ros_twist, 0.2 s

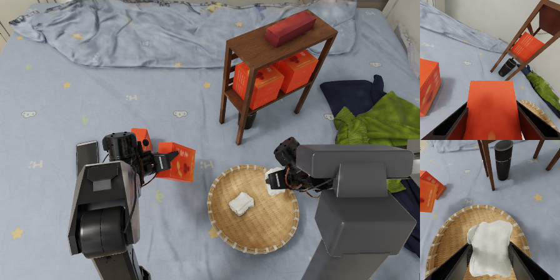R 302 -23 175, 34 24 -91, 21 -96 -18, 42. L 386 284 194, 64 -52 -57, -26 -84 47, 49. Camera 0 194 876, 53 -4 -85, -4 -100 2

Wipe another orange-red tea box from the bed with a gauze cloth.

right_twist: {linear: {x: 0.007, y: -0.001, z: 0.040}, angular: {x: 0.18, y: -0.11, z: -0.17}}
right_gripper: {position: 0.000}
left_twist: {linear: {x: 0.028, y: -0.097, z: 0.017}, angular: {x: -0.23, y: -0.09, z: -0.20}}
left_gripper: {position: 0.006}
